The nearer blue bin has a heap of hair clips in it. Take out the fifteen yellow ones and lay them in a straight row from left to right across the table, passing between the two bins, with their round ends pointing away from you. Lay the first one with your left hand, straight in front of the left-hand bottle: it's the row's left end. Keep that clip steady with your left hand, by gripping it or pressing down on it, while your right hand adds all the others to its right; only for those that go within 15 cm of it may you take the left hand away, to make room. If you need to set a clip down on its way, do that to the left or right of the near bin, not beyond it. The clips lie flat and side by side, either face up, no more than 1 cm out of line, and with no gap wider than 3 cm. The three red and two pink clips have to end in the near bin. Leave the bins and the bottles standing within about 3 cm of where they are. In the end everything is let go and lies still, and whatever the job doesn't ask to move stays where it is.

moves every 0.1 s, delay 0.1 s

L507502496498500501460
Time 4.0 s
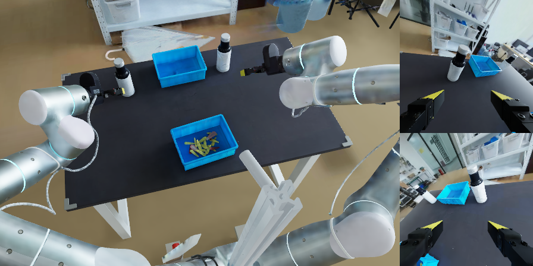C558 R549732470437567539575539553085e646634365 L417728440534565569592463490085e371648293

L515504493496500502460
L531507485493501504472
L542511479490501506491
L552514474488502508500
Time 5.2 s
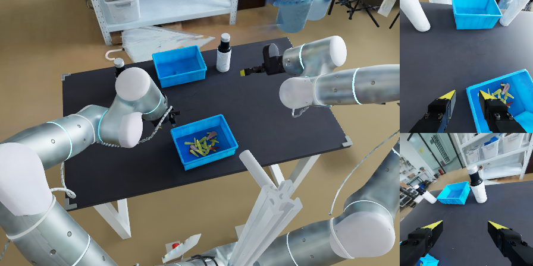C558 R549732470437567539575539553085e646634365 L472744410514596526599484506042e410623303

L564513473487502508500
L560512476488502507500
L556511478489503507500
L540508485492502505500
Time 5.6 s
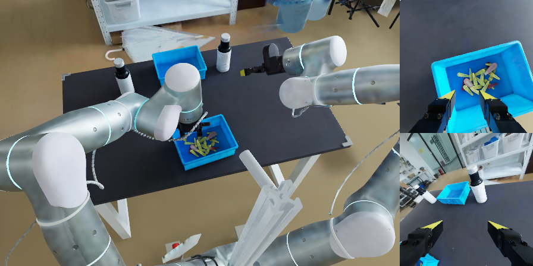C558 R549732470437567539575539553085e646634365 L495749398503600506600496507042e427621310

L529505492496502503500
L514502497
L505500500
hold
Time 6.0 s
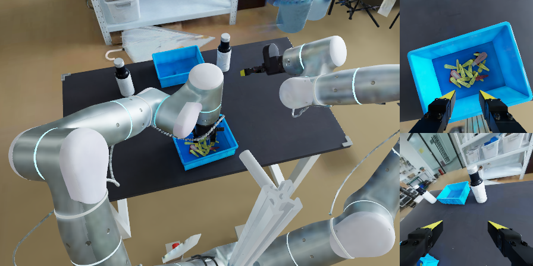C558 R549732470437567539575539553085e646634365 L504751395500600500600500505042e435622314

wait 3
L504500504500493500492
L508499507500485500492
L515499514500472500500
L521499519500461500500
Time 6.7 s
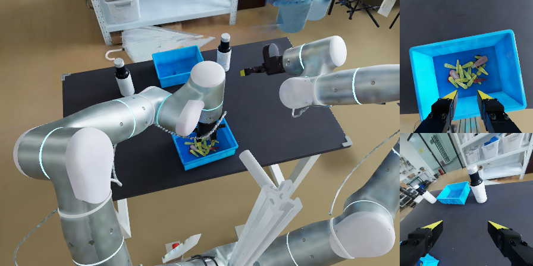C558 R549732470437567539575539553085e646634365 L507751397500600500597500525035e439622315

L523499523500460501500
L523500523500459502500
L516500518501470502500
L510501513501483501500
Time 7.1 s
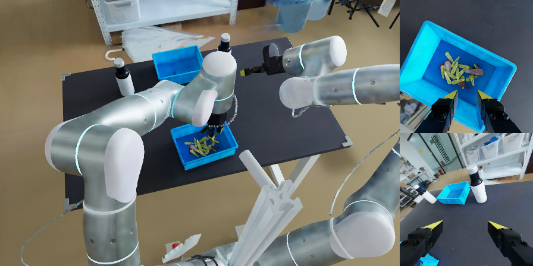C558 R549732470437567539575539553085e646634365 L516750405501600499565500576035e451623317

L504501506500492501500
L500501503
hold
hold
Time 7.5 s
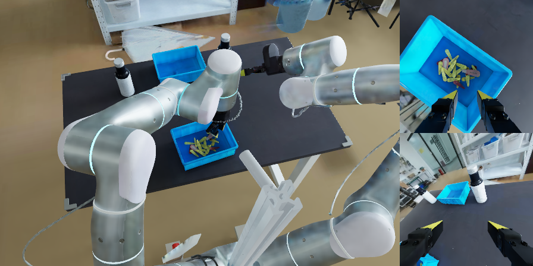C558 R549732470437567539575539553085e646634365 L517750407500600500557501582035e456624317

hold
hold
L498506501500501500488
L497513502500502500488
L494527502500504500494
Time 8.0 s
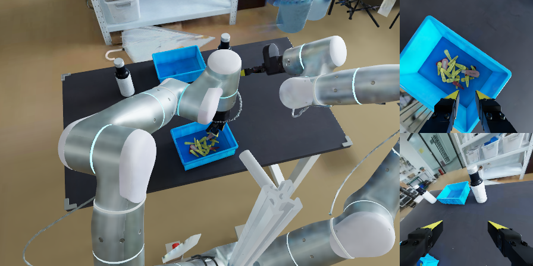C558 R549732470437567539575539553085e646634365 L517751408500600500557500582026e456625318

L491537501500506500500
L493536497498504500500
L496529495
L500520497
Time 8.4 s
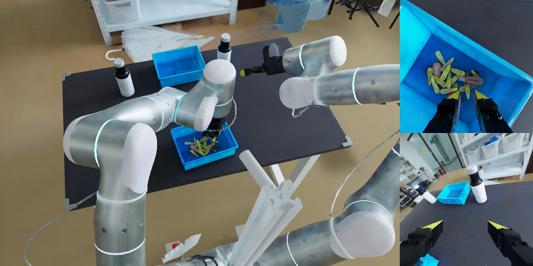C558 R549732470437567539575539553085e646634365 L515762409500600500562500579023e456629324

L500516497
L500514498
L500514498
L500510498
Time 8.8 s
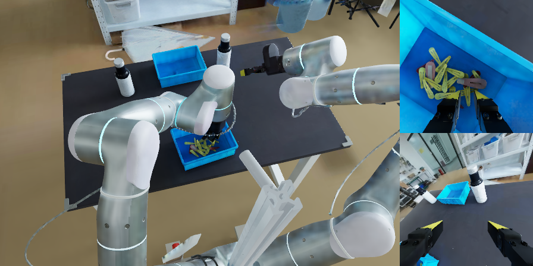C558 R549732470437567539575539553085e646634365 L515768409500600500562500578023e456631326

L499507498
L500503499500500500485
L500503498500500500485
L499503498500501500492
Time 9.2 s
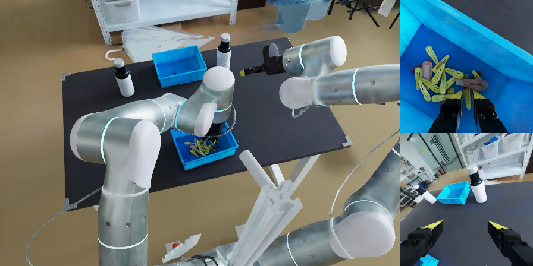C558 R549732470437567539575539553085e646634365 L515769409500600500562500579014e457632327

L499503497
L499497497
L499491497
L500479499500500500505
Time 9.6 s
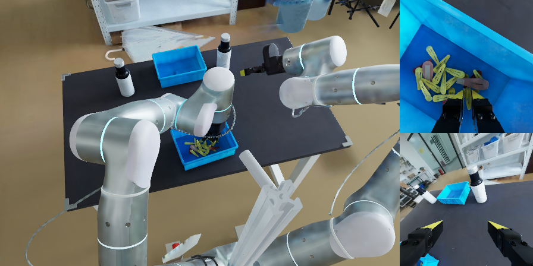C558 R549732470437567539575539553085e646634365 L515769409500600500562500578012e456631327

L501469501
L501461503
L501457504
L502465505
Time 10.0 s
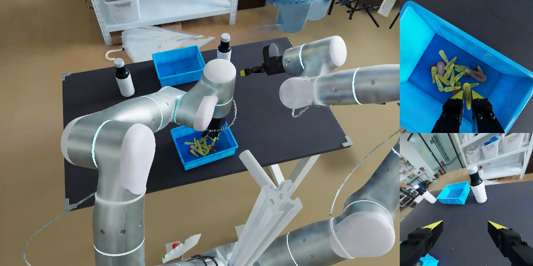C558 R549732470437567539575539553085e646634365 L514758407500600499562501578012e455627322

L502474505
L500487502
L500494502
L500498502
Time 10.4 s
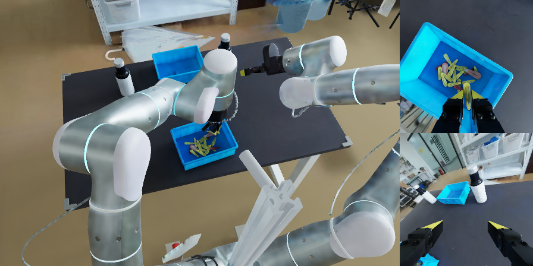C558 R549732470437567539575539553085e646634365 L515750408500600500562500578012e453624318

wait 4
L492499502500502500500
L483500504500504500500
L463500509500506500500
L448502512500509500500
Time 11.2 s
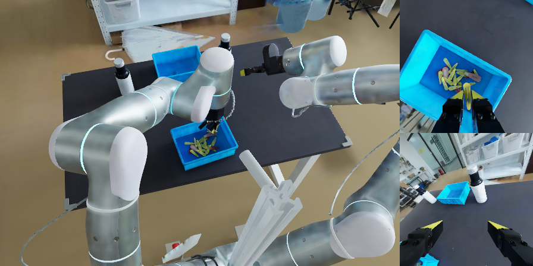C558 R549732470437567539575539553085e646634365 L511750410500600501567500574012e450624318

L435501516499510500500
L430501517499511500500
L428500518500511499500
L428499519500511499500
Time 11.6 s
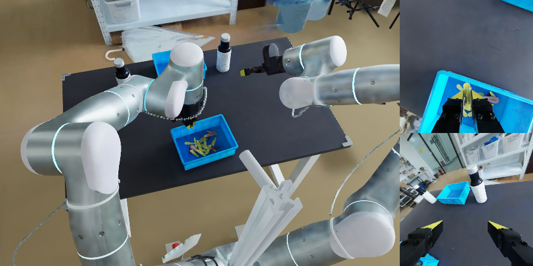C558 R549732470437567539575539553085e646634365 L486750416500600500580500560012e437625318

R497501495502496496460 L428499519500511500500
R494503490505493493460 L428499519501511500500
R488506479509485486464 L429499519501511499500
R483511470511478479483 L428500518500511499500
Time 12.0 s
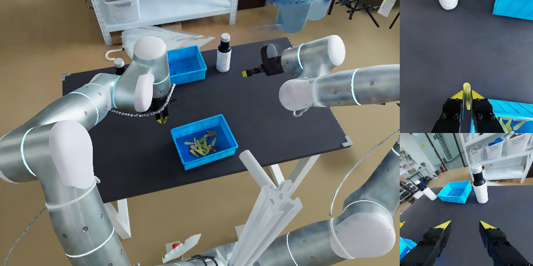C558 R548733468439569538573530562047e643632364 L459750422500600500591500541012e423627318

R478513462512472475493 L428503519500511500500
R476513458513468472500 L429506519501512500500
R476513456512465473500 L452528513501511500500
R475512456511463474500 L474550507500509500500
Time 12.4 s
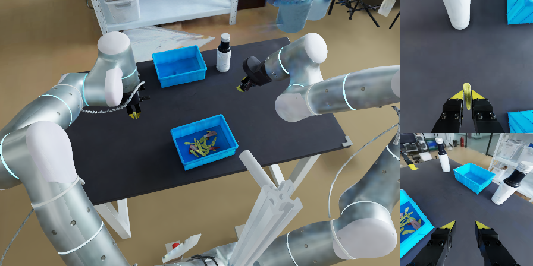C558 R540738453453583529543493590035e634625360 L432752429500600501598500522012e412632319

R475511458508463477500 L494552498498506500500
R473510458507462478500 L501543496
R469507458505460480500 L503526498
R469507458503459481500 L502517498
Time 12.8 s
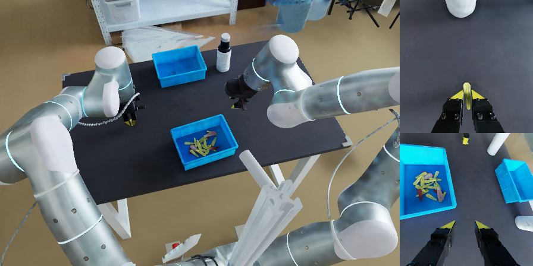C558 R532744436472594518481477595035e629623358 L428769431500600501599500515012e409639325

R467506459500459483500 L502509499500501500514
R467507459499459484500 L502504499500501500505
R468506464498463487500 L502500499
R472507466496467489500 L501497499
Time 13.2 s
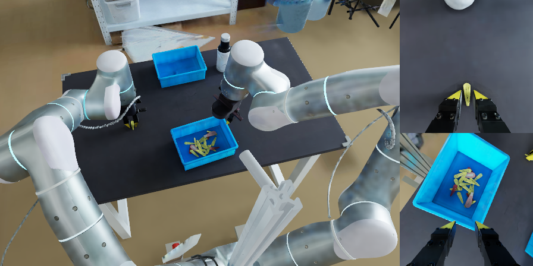C558 R523748420491599506425489565035e622623360 L428771430500600500599500515018e409641327

R479505477496477493500 L501497499
R483503485497486496500 L501498500
R491501493499493498500
R496500498
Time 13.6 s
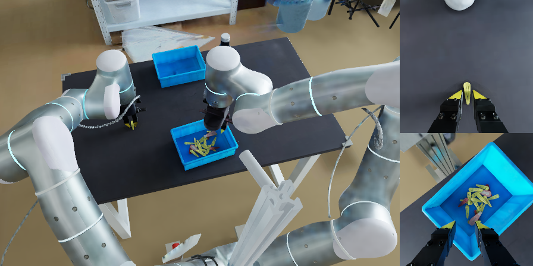C558 R516750411500600500408500540035e615625363 L428771430500600500599500515017e409640326

hold
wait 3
L500491500
L500482500
R498509498500500501488 L495463500
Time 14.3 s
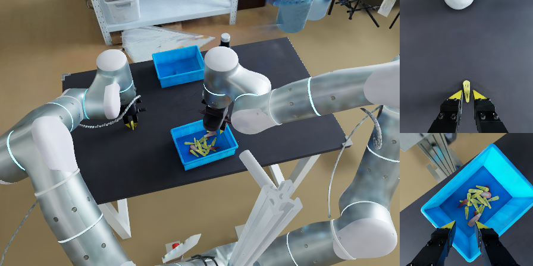C558 R515750411501600500408500539035e614625363 L428769429500600500599500514017e408639325

R497517497500500501488 L490449500
R500535492499500499493 L465457495502497499517
R500548490 L442474489502495500517
R503546491 L426489478500493500509
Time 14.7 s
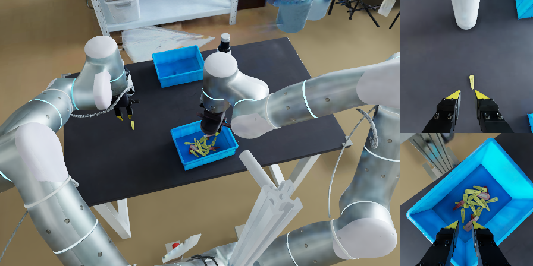C558 R512757410498600501408497539023e611626365 L421754428500600501599500515028e406634317

R506537494498500497500 L425494475499494500500
R504525498 L432494478500494500500
R503518499 L438494481500495500500
R503512499 L454496486500496500500
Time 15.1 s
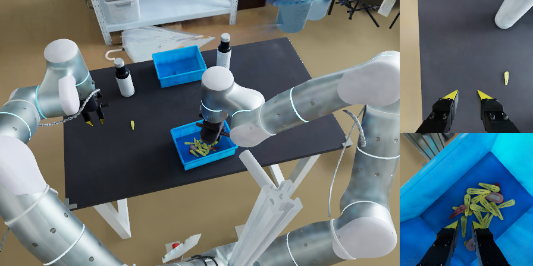C558 R513769409500600500408500539023e605629369 L394751419500600500598500521033e397632307

R503508498 L467497491500496500500
R504507498500500500486 L484498496
R504506498500500499487 L494499499
R506506498499501499494
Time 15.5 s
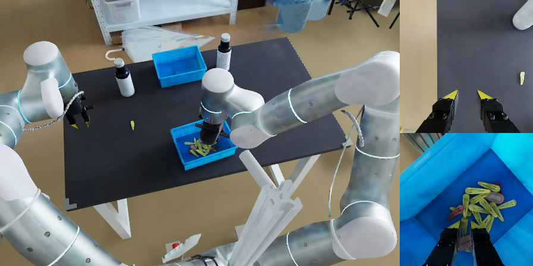C558 R512770409499600501408498538013e604630369 L384750416500600500597500524033e394632303

R506504497
R505497497
R505491498
R502479498
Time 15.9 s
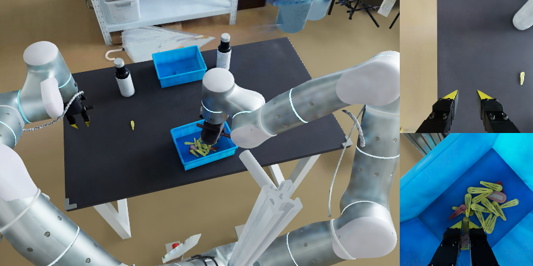C558 R514769409500600500408500539008e605629369 L384750416500600500597500524033e394632303

R498469499
R495459501
R495455502
R494462502
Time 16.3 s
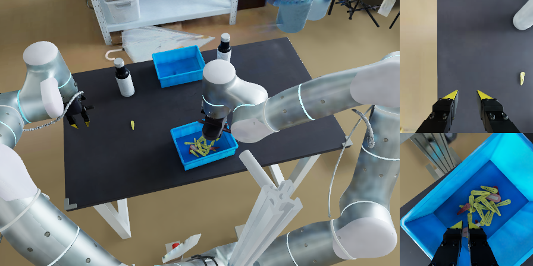C558 R515759408501600499408502539008e610627366 L384750416500600500597500524033e394632303

R494472502
R497486500
R498494500
hold
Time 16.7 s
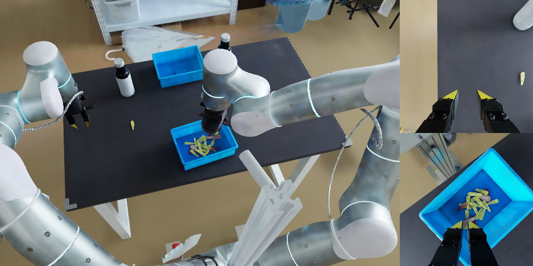C558 R514750408500600500408500539008e614625363 L384750416500600500597500524033e394632303

hold
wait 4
R495500500500506500527
R490500499500513500527
R479501500500526499515
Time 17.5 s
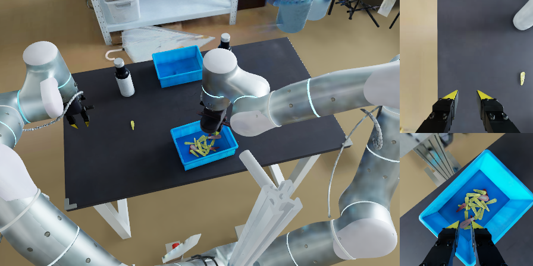C558 R513750408499600500411500546025e613624362 L384750416500600500597500524033e394632303

R471501500500538499500
R463501501501543499500
R460501501501546499500
R461501501501543499500
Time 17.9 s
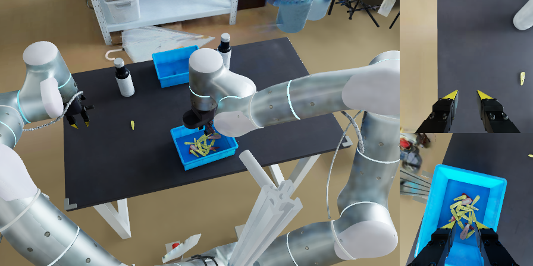C558 R502750407499600498454501589034e599623359 L384750416500600500597500524033e394632303

R464500502502539499500
R474500502502527499500
R482500502502517499500
R492501502501509499500
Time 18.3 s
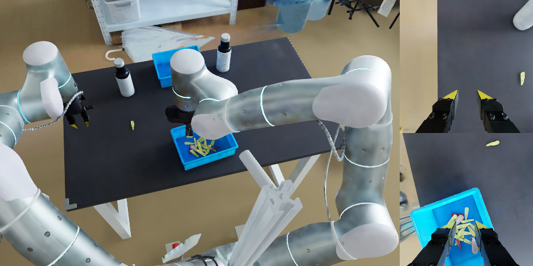C558 R489749407499600499504501600034e584623353 L384750416500600500597500524033e394632303

R498501502
R500502502
R501502501
R501502501
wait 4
R499509499500500500489
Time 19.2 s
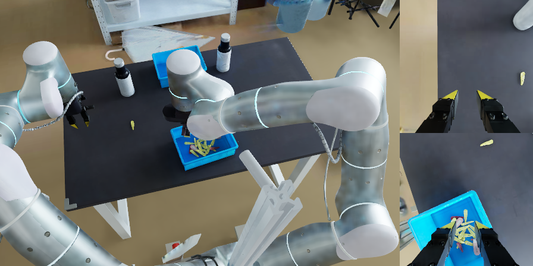C558 R488750407500600500508500600034e581623352 L384750416500600500597500524033e394632303

R498517498500500500489
R499535496499500499493
R499548497
R501545499
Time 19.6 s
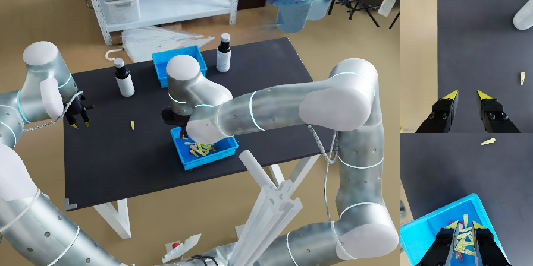C558 R485757407498600501509500600023e577626353 L384750416500600500597500524033e394632303

R503535502
R501523503
R501516502
R500510501
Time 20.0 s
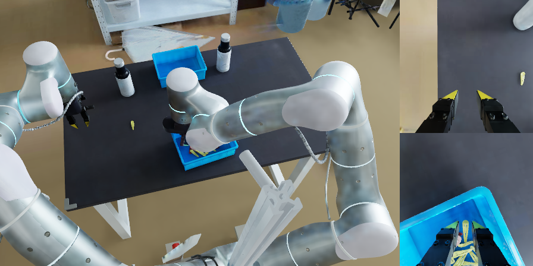C558 R486769407500600500509500600023e571631356 L384750416500600500597500524033e394632303

R501506501
R500500500
R500500500
R500495500
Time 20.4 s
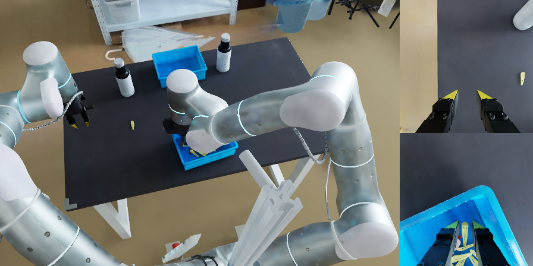C558 R486771408500600500509500600023e570632357 L384750416500600500597500524033e394632303

R500495500
R499496500500500501486
R498497500500500501486
R499498499500500500493
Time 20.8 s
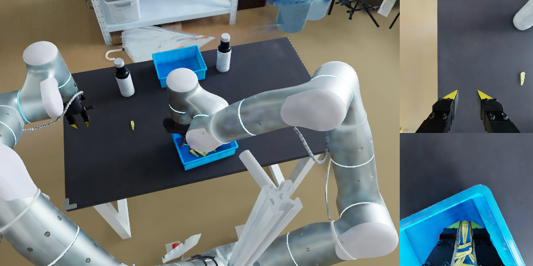C558 R486770408500600500509500600014e571631357 L384750416500600500597500524033e394632303

hold
hold
hold
R499492499500500500506
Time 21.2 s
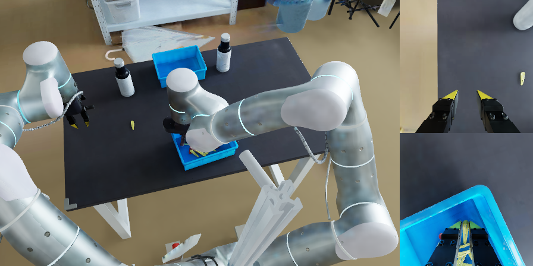C558 R486770408500600500509500600012e571631357 L384750416500600500597500524033e394632303

R500486500
R498474501
R498467501
R496462502
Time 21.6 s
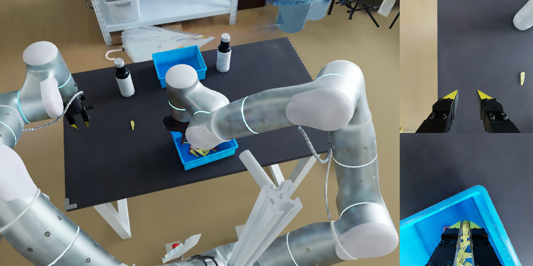C558 R487764407501600499509501600012e574629355 L384750416500600500597500524033e394632303

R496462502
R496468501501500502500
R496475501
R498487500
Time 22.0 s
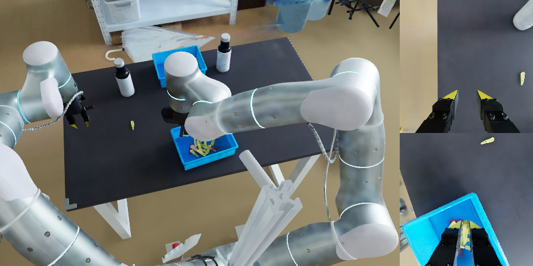C558 R486752407500600500509500600012e579625353 L384750416500600500597500524033e394632303

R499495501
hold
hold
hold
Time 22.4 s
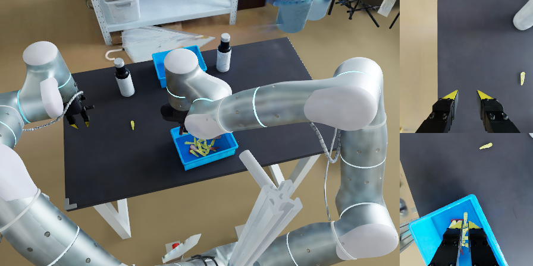C558 R486749408500600500509500600008e580624352 L384750416500600500597500524033e394632303

hold
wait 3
R500507500500500500514
R500515500500500500514
R502531500500500499508
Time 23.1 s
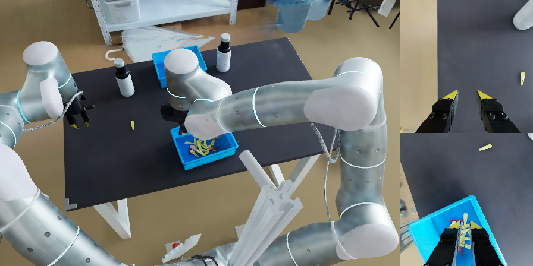C558 R485750408499600500509500600017e580624353 L384750416500600500597500524033e394632303

R504543500
R506542499
R506536499
R503526500
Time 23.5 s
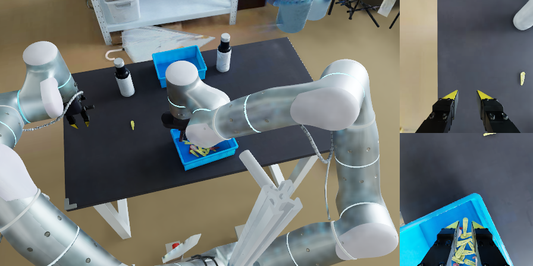C558 R485763408499600500509500600021e574628355 L384750416500600500597500524033e394632303

R503520500
R502514500
R502511500
R502509500
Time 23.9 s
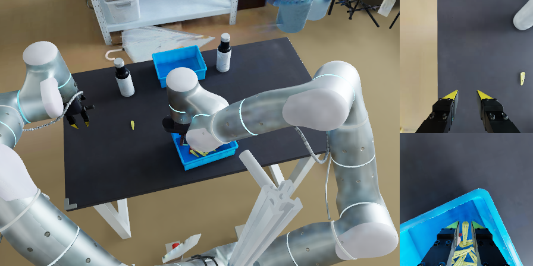C558 R485769408499600500509500600021e571631356 L384750416500600500597500524033e394632303

R502508500
R502506500
R502504501
R501502501
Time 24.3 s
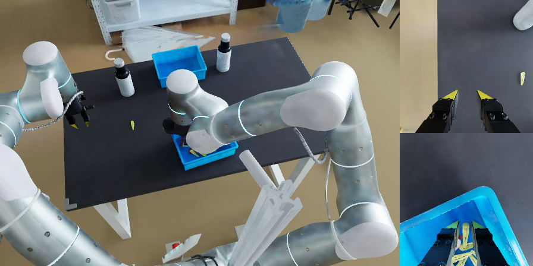C558 R485770407500600500509500600021e570631357 L384750416500600500597500524033e394632303

R501502501
R501502500
hold
R501502500
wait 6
R501501500500499499487
R501501500500499499487
R501501500500500500493
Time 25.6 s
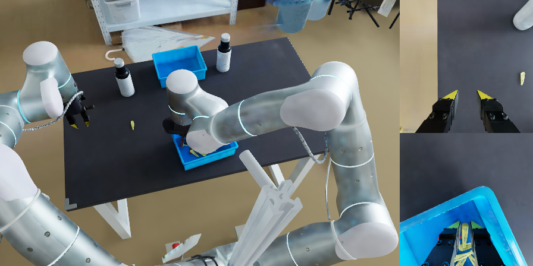C558 R485771408500600500508500600015e570632357 L384750416500600500597500524033e394632303

hold
hold
R502501499
R502501499
R502501499
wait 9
R502495499
R502489499
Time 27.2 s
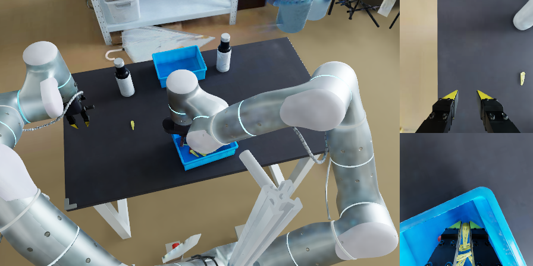C558 R486771408500600500509500600012e571631357 L384750416500600500597500524033e394632303

R500477500
R497466500
R493456500
R492452500
